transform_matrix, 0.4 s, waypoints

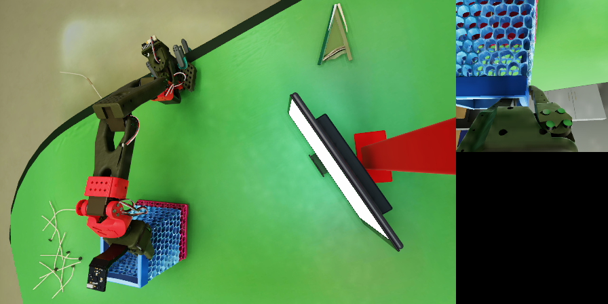R 328 -124 140, 62 -25 -74, 40 92 2, 9. Camera 275 195 557, -15 -25 -96, 35 89 -29
matrix: -0.675 0.402 0.619 0.328 0.314 0.915 -0.253 -0.124 -0.668 0.024 -0.744 0.140; gripper: 0.009

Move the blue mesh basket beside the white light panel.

matrix: -0.790 0.073 0.609 0.321 0.116 0.993 0.032 0.033 -0.602 0.095 -0.793 0.167; gripper: 0.000
